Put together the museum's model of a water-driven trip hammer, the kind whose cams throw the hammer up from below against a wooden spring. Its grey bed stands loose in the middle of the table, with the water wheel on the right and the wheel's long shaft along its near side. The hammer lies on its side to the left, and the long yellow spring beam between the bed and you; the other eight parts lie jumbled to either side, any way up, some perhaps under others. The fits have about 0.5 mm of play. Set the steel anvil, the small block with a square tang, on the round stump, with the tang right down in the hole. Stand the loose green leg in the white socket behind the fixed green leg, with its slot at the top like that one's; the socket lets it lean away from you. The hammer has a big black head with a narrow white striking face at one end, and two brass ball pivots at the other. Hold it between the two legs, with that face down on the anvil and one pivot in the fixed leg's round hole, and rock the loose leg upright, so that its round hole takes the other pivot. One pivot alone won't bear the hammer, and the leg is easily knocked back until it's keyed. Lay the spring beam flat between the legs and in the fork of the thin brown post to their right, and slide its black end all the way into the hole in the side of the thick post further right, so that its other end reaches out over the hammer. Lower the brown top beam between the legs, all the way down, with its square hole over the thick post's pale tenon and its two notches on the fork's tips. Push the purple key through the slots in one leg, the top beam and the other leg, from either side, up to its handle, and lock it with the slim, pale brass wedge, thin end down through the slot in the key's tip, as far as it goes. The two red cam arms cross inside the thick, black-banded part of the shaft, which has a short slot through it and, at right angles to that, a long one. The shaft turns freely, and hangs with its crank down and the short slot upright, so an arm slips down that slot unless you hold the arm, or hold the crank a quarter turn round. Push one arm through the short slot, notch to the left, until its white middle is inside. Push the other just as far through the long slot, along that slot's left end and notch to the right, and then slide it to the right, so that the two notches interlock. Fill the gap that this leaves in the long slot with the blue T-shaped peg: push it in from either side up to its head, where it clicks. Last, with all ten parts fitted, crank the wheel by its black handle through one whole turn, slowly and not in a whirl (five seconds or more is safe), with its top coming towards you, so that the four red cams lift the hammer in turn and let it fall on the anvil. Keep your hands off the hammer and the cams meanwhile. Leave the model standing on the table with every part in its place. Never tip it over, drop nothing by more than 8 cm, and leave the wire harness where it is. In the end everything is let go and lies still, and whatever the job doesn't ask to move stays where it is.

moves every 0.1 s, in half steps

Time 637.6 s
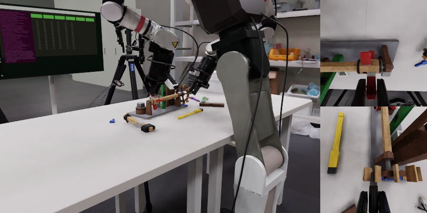C514 R540563575449581472426476563015e623481569 L492554532475595521435500424015e459463490

L502508500
L502506498e502514490
L502506498e502512490
L502504498
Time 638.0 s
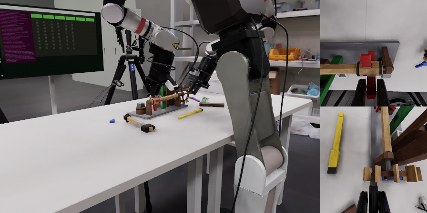C514 R540563575449581472426476563015e623481569 L492555531475595521435500424015e459464489

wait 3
L502500502
L505500503
L505500503
L505500503
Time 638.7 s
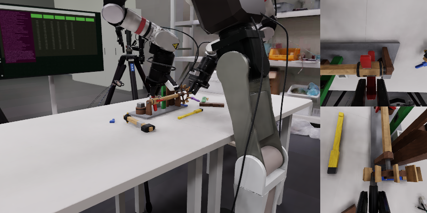C514 R540563575449581472426476563015e623481569 L492556531475595521435500424015e460465490

L505502503
L505502505
L505500505
L505500503
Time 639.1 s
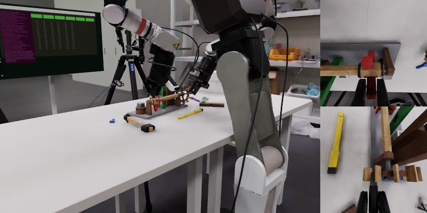C514 R540563575449581472426476563015e623481569 L493556532475595521435500424015e460465490

L505500503
L505502503
L505500503
L505500503
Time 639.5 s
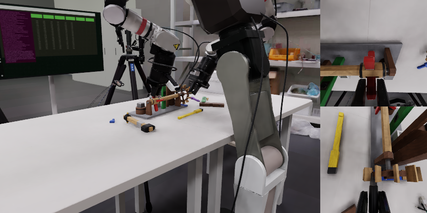C514 R540563575449581472426476563015e623481569 L494556532476595521435501424015e461465490

L505500505
L505500503
hold
hold
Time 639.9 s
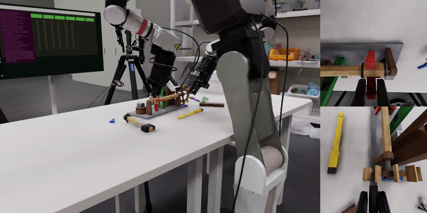C514 R540563575449581472426476563015e623481569 L494556533475595521435500424015e461466491

hold
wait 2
L502500500500500500514
R498500500 L500500500500500500509
L500500500500500500506
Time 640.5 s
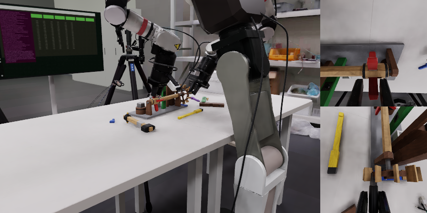C514 R540563575449581472426476563015e623481569 L495556533476595521435501424025e461465491

L496500499
L503474493
L510448486
L506442487490508489500
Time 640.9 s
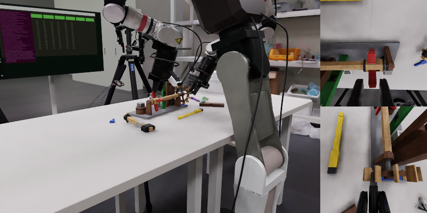C514 R540563575449581472426476563015e623481569 L496550531478595520434500425024e459462490

L496448485481516481500
L458462478474524476516
L434476466469534470516
L404488458475536480509
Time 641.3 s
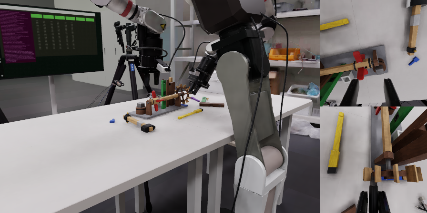C514 R540563575449581472426476563015e623481569 L488543525499600502419500442039e449448484

L397498451482538487500
L394514444491538495500
L394524446500538502500e480490426
L402540442507538505500e487508417
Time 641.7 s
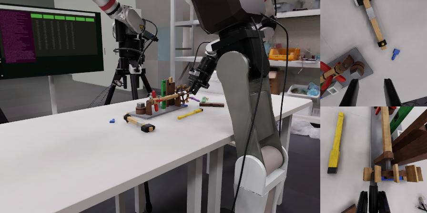C514 R540563575449581472426476563015e623481569 L467546514501600498405501469039e444442471

L408550445515536506500
L420568452523534506500
L428584455527532506500
L456592462525524502500
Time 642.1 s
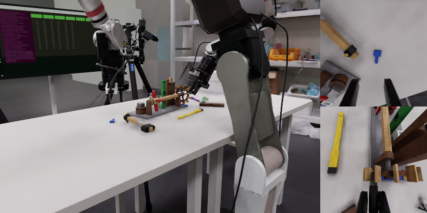C514 R540563575449581472426476563015e623481569 L452560508499598517400500494039e444446459

L471592472520518501500e521568468
L494556485510510498500e517548481
L496520488
hold
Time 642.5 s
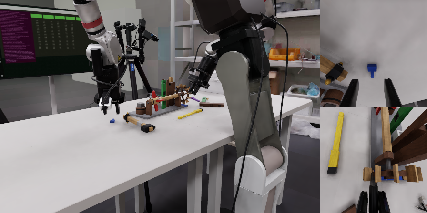C514 R540563575449581472426476563015e623481569 L450570505501597524400501500039e447454456

hold
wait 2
L500514502500500500493
L500528502500500500493
L502536498498500500495
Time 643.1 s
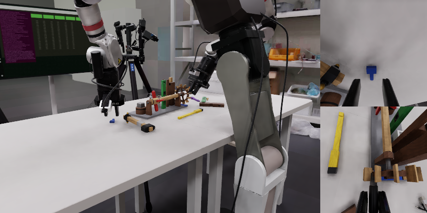C514 R540563575449581472426476563015e623481569 L449573506501597524400501500033e447456457

L501536494
L501530496
L501526496
L501514496
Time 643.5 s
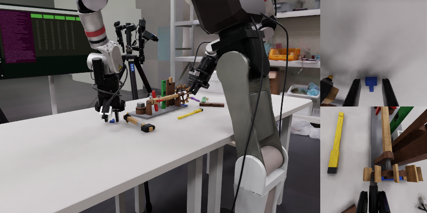C514 R540563575449581472426476563015e623481569 L449578506501597524400501500033e449460460

L501504496e505508491
L499502496500500500476
L499502496500498500476
L499500496500500500488
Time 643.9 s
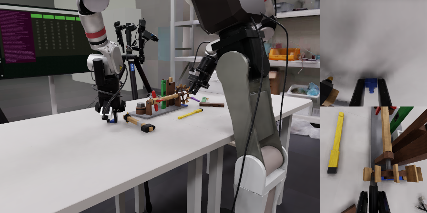C514 R540563575449581472426476563015e623481569 L450579506501597524400501500019e450461459

L499500496498500500491
L499500496498500500491
L500500498500500500491
L502488500
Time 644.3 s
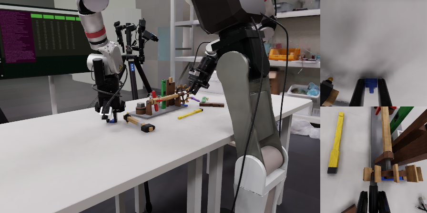C514 R540563575449581472426476563015e623481569 L450578505501597523400501500019e449460458

L502476500
L498452502
L496434503
L497454507
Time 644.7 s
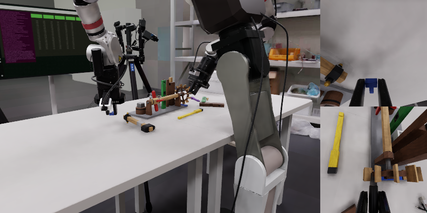C514 R540563575449581472426476563015e623481569 L450569505501597523400501500019e447454455

L499486504
L500498502
hold
hold
R500504500 L522468513500474486490
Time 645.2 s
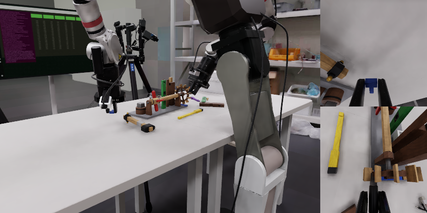C514 R540564575449581472426476563015e623481569 L451568505502597523400503496019e446453454

R502508500 L546436523502450473490
R502510500 L552434532500442472490
R500510500 L550448525496440472490
R500510500 L550460523494436475490
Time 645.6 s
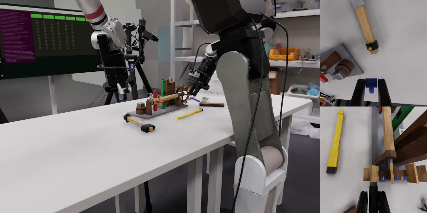C514 R540565575449581472426476563015e622482569 L461556510511596524414521454019e445449451

R500510502 L548468521491436479490
R500510502 L548474523493438479490
R498510502 L548478525494438477490
R500506502 L546484523496438474490e512528484
